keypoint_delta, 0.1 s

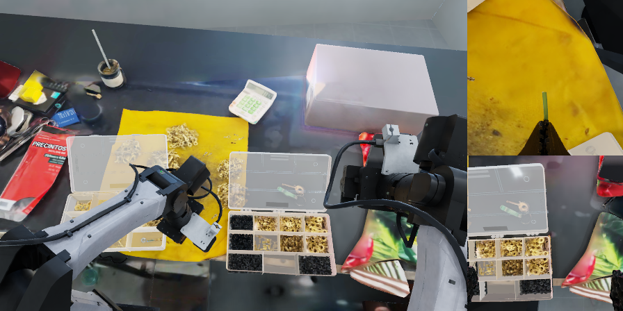R 264 488 206, 5 89 45, 99 0 -12, 94. L -98 734 188, 11 99 -9, -55 -1 -83, 3. Camera 800, 2 87 49, 100 -2 0

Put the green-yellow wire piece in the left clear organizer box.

R500500500 L497499500503501506497500499
